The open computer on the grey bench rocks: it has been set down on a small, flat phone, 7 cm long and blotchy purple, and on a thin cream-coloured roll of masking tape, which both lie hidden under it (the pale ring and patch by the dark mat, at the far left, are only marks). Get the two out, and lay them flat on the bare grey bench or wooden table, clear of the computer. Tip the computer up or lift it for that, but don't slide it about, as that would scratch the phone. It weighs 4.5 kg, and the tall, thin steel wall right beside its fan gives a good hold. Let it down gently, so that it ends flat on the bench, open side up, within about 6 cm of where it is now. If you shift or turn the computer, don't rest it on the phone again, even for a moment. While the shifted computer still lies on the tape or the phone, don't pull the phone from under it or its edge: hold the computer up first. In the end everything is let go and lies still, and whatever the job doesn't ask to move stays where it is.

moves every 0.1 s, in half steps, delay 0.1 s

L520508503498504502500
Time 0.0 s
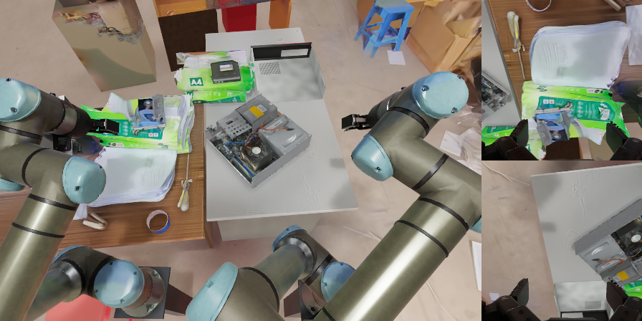C558 R579652368503587548400502503088 L395657369498589546400499498087

L537516508496508501500
L567528513491514503494
L579536514490518502494
L606546519487524504488
L618552523487526504493
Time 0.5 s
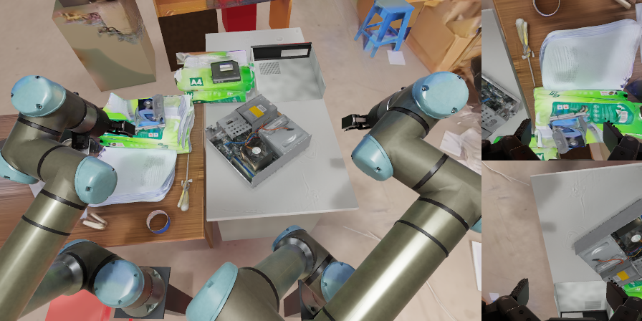C558 R579652368503587548400502503088 L405661371500590543400498505082

L632556525485528506488
L630556524485528506494
L630556524485528506489
L630554524485528504494
L630554524485528504489
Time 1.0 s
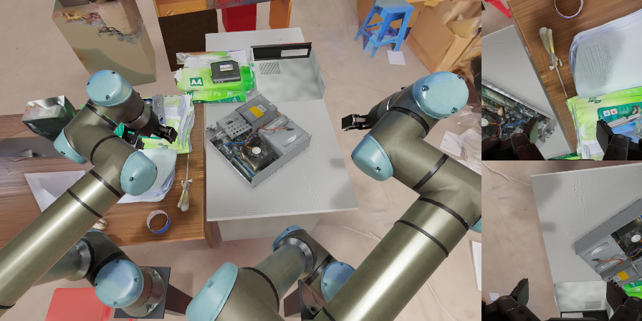C558 R579652368503587548400502503088 L436675377505595530404496529067

L630554524485528504493
L630554524485528506488
L630554524485530506494
L632552525485530504488
L630554524485528504494
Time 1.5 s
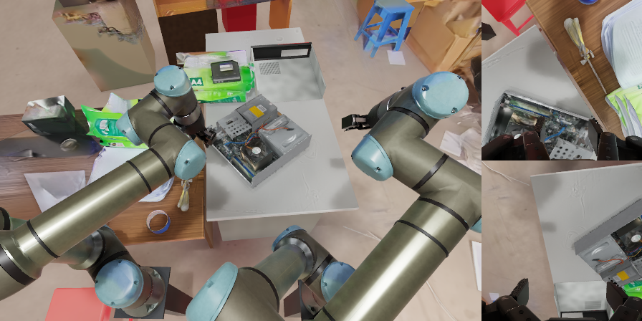C558 R579652368503587548400502503088 L465687382506598517413497550052

L630554524485528504489
L630556524487528506494
L630558524487528504490
L628560522487526504495
L624566522487522504492
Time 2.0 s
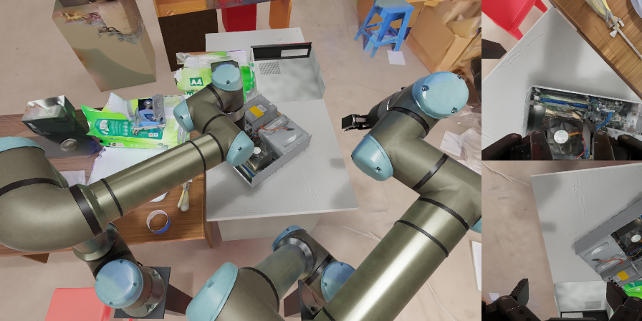C558 R579652368503587548400502503088 L494700388505600505426501568039

L622568521489520504500
L615574518491514503494
L607574517494512501500
L589570514496508499500
L575562512
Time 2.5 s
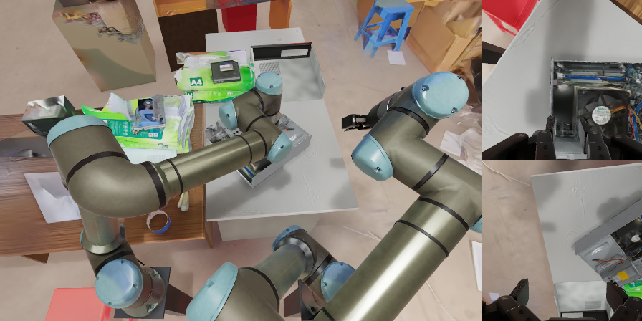C558 R579652368503587548400502503088 L519716392503600497435504576030

L553546508
L542536505
L522518503
L510510500
L502500500
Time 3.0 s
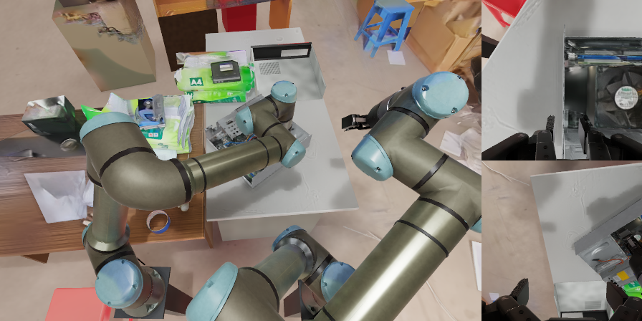C558 R579652368503587548400502503088 L529725394503600496437505577030

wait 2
L503510505
L505520509
L504534513
L502540512
L501548508
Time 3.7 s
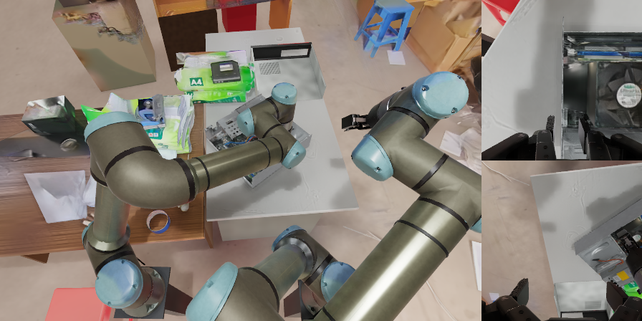C558 R579652368503587548400502503088 L530729395504600496437505577030

L502550502
L500550500
L500546498
L500540498
L500534498
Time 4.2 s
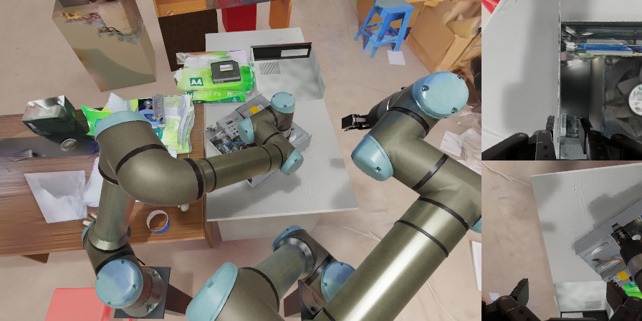C558 R579652368503587548400502503088 L530739396504600496437505577030

L502524498
L500518498
L502510498500500502470
L500506500500500502470
L500502500500500502470
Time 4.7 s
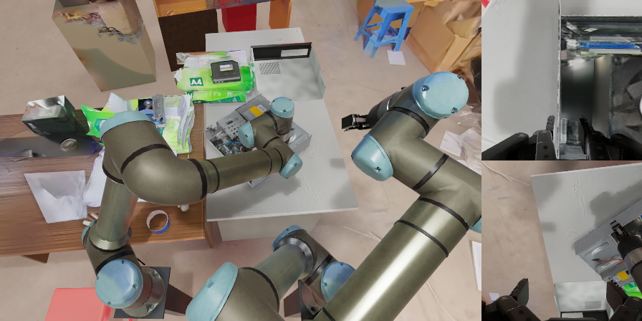C558 R579652368503587548400502503088 L530743395503600496437505577030

L500500500500500500485
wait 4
L497494504498500498495
L497488504
R494510501500496500500 L495474505493500493495
R488522502500492500500 L496462510491498491495
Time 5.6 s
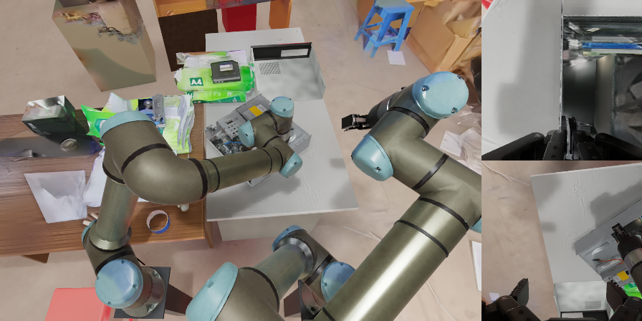C558 R579652368503587548400502503088 L530743395503600495437506577004

R475542504502484500500 L496444510488498486496
R467552505502482500500 L496438510488500486495
R454572507502474502492 L493428505484500483495
R448582508502470502492 L493424503483500481495
R442594509502466502488 L491420503481500481495
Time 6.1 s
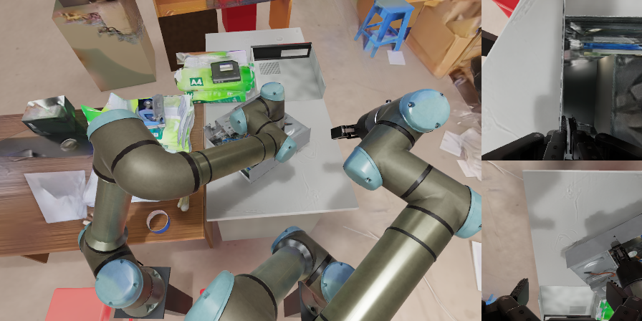C558 R574661369497587549400501492087 L528735396511598485437518576004

R440596509502466500495 L489420506481500481495
R438600508502464500491 L489422508481500481495
R438600508504462501495 L487424508481500479495
R438602508504464503492 L484426510481500479495
R440602509502464502495 L482426511481500481495
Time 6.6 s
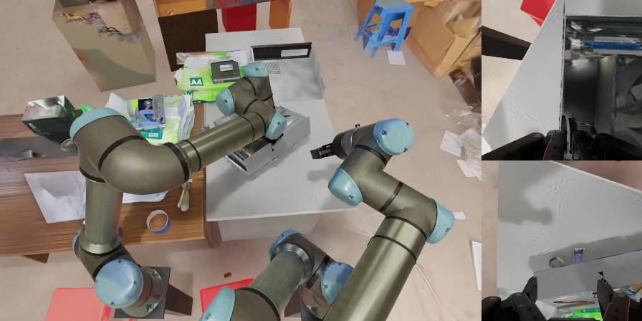C558 R561683370483586548406501465070 L525720397524592470441539571004

R442596509502466502492 L481434519482500483495
R446590508502466502500 L482442524484500483495
R454576507502474502494 L484456526488500486495
R461564504500478500500 L486464522490500488495
R471544504500484500500 L489474517493500493495
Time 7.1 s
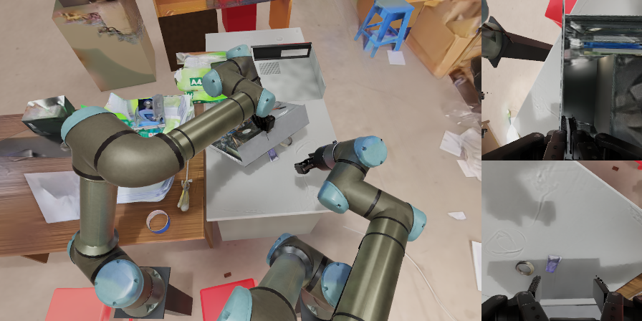C558 R547706372469585542419500441061 L520706401536583457447556564004

R477534503500486500500 L492480513495500493495
R490518502500494500500 L497486508
R496508499 L499490504
L502494502
L502494502
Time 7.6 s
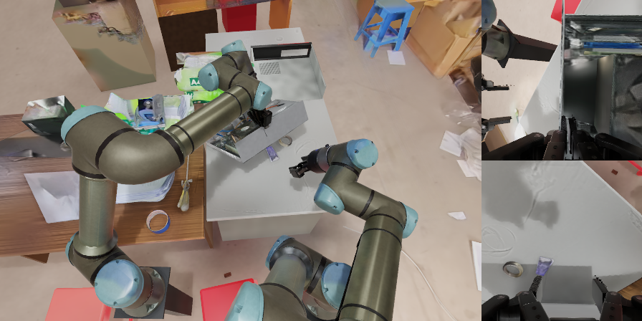C558 R544711373466585540424500435060 L519704403538580454449560562004

L502494502
L502494502
L502494502
L502496500
L502496500
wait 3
R494512513500504500500 L498494502
R490526527498508500500 L495490505498500498495
R483544544496512499500 L490484511495500495495
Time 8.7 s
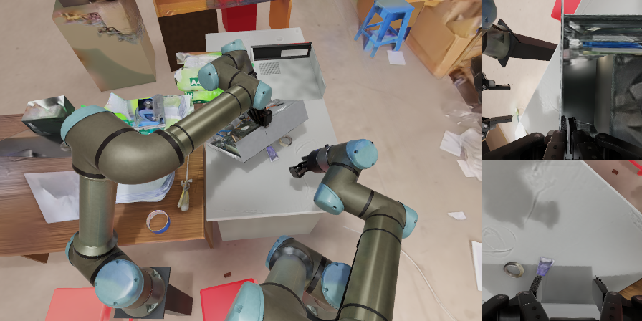C558 R544712374467585541423500436060 L519703403539580454449560562004

R480552551494516497500 L487480516491500493495
R474564565494520497500 L485480520489500492495
R470570572494522497500 L482478522489500492495
R471576579494522497500 L483482520491500493495
R471574580492524497500 L485486518491500493495
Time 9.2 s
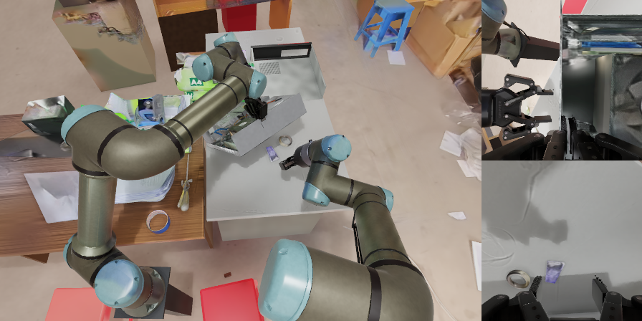C558 R539725387474587541415499448060 L516698407543575449453566558004

R472572577492524497500 L490492513493500495495
R472568573494522497500 L493496509
R476558563496518497500 L495500503
R479550555496516497500 L498502502
R484536540496512497500 L498504502
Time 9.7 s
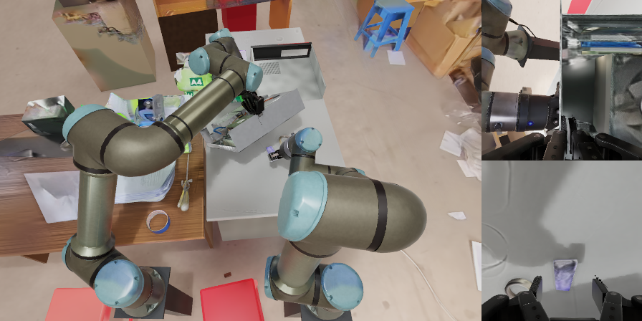C558 R533741403483590541407500463060 L514695409545571447455570556004

R487528530496508497500 L498504502
R494514515 L498504500
R496506510 L500506500
L500506500
L500504500
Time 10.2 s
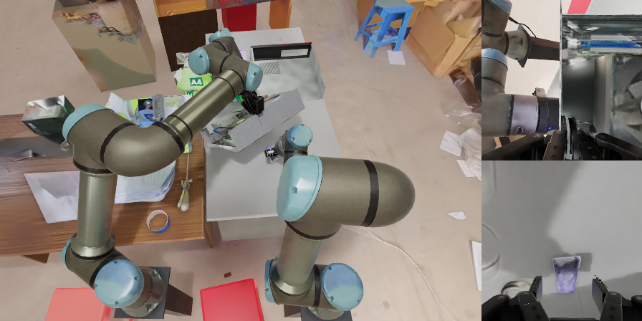C558 R531745408487591540405500468060 L514695409546571447455570555004

L498504500
L498504500
L498504500
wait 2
R497512506
R494526513
R491540519
R491544521
R493540519
R496534515
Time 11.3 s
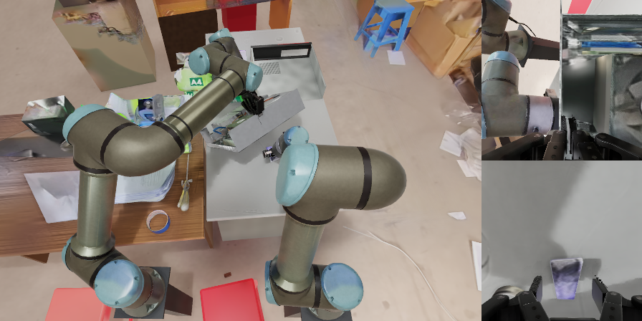C558 R530752412486591540405500468060 L514695409546571447455570555004

R498524510
R499518508
R499508504500502500460
R500502502500502500460
R500500500500502500460
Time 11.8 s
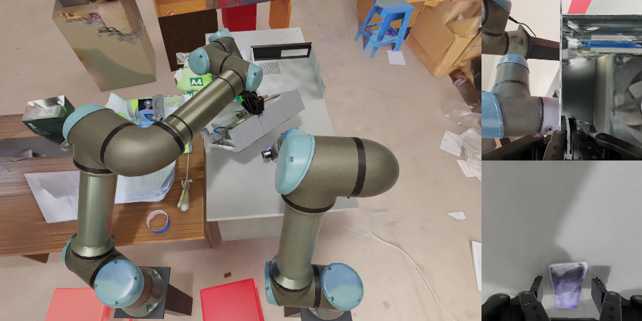C558 R529756414487591540405500468058 L514695409546571447455570555004

R500500500500500500460
R500500500500500500465
R500500500500500500465
R500500500500500500465
hold
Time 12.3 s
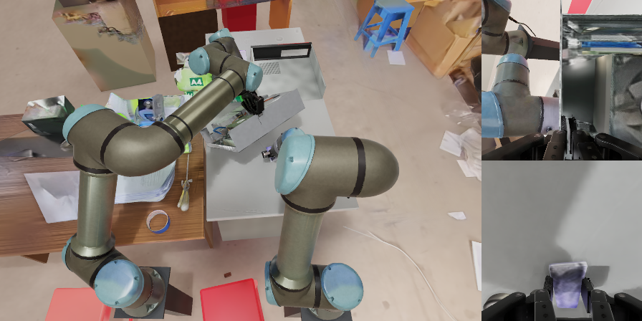C558 R529756414487591540405500469035 L514695409546571447455570555004

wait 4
R503488496
R505478493
R515460482
R522454475
R542460454
R554472440
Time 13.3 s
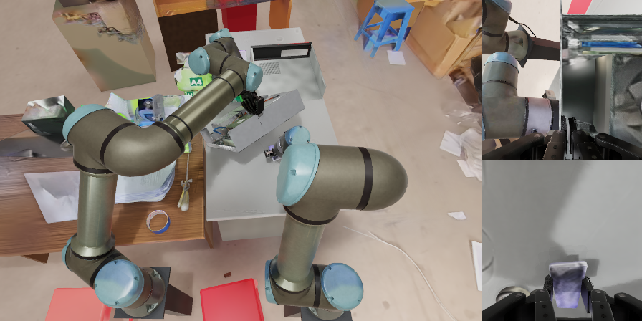C558 R531751411487591540405500469035 L514696409545571447455570555004

R569488424
R571492420
R574498416
R574496418
R574500418
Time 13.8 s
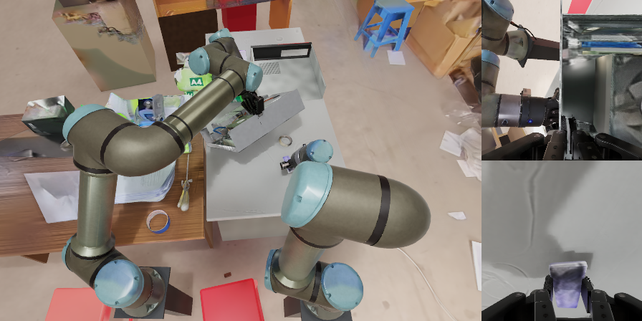C558 R545747395487591540405500468035 L514696409545571447455570555004

R574504418
R561518431
R549532443
R530542464
R520542477
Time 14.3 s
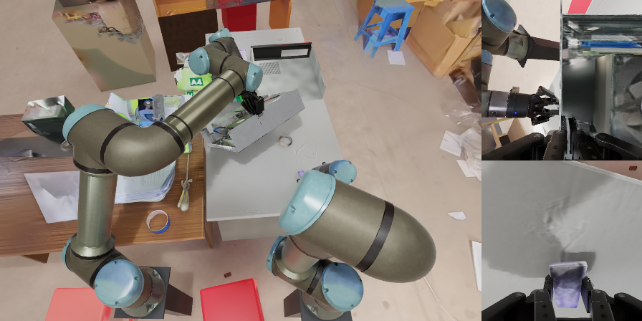C558 R561751378487591540405500469035 L514696409545571447455570555004

R507530491
R505518495
R500506498
R500504498
hold
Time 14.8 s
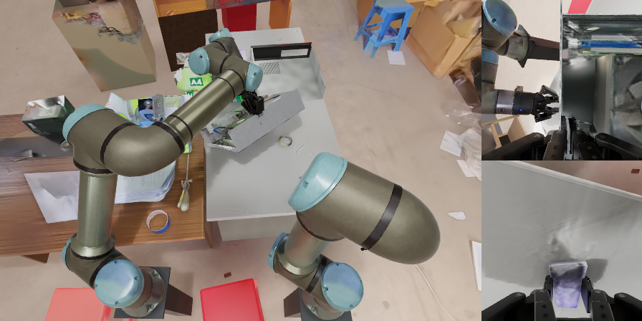C558 R563756376487591540405500469035 L514696409545571447455570555004

hold
hold
hold
R500500500500500500521
R500500500500500500521
R500500500500500500521
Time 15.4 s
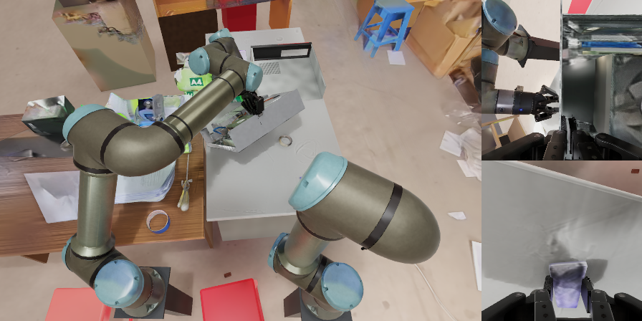C558 R563756376487591540405500469035 L514696409545571447455570555004

R500500500500500500513
R500484500
R500468500
R499444508
R498432514
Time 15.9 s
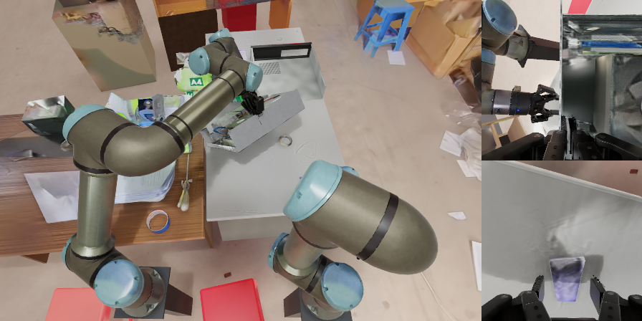C558 R563753376487591540405500469056 L514696409545571447455570555004

R486442548504500501506
R476458577504500501506
R465488606506500501511
R465498610506500501506
R462510613506500503511
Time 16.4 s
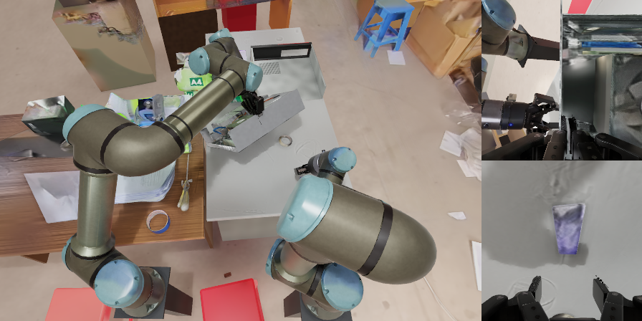C558 R559743388486590542405500469062 L514696409545571447455570555004

R462506613504500503506
R465506610504500501511
R467506604506500501505
R472506591506500501508
R473506579
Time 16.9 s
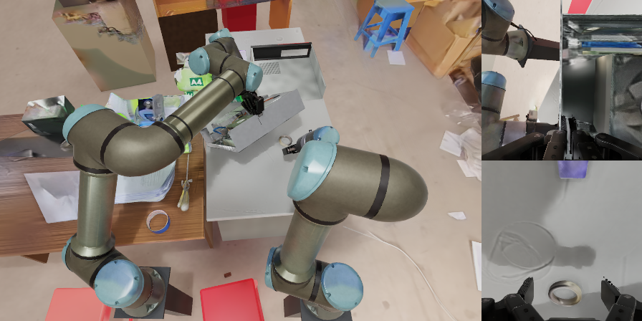C558 R550745415485588546405500469078 L514696409545571447455570555004

R481504556502500500505
R485504542
R493502521
R494500511
hold
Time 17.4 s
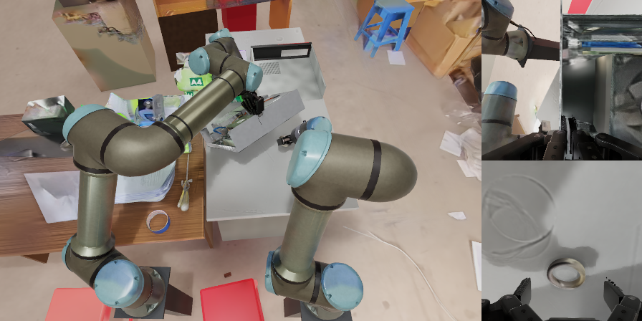C558 R547746426485587547405500469083 L514696409545571447455570555004

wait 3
R499508506
R496518514
R495528521
R492532523
R495534521
R493532519
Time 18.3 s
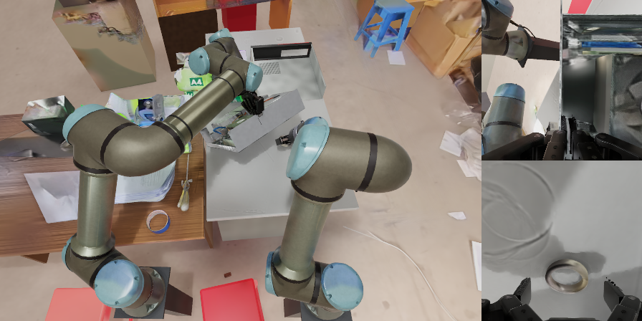C558 R546750429485587547405500469083 L514696409545571447455570555004

R496528515
R496522514
R498516510
R497512508
R497506504500500500460
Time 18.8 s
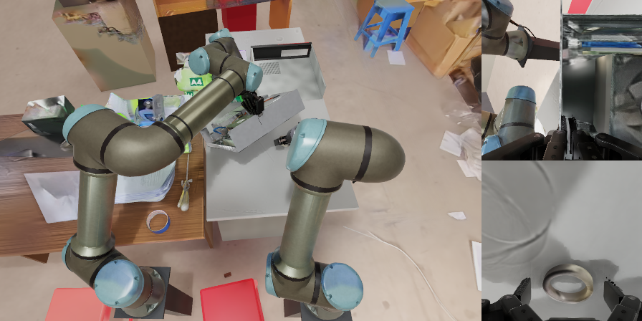C558 R545756432485587547405500469083 L514696409545571447455570555004

R500502502500500500460
R500500500500500500460
R500500500500500500460
R500500500500500500460
R500500500500500500460
